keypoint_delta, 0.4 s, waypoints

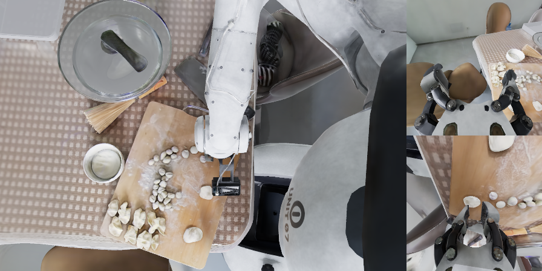R 39 879 140, 1 100 0, -100 1 -3, 26. L -141 701 -221, -93 24 29, 30 0 95, 120. Camera 910, 0 98 21, 100 0 0

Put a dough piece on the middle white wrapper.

R462495481492501514505500490
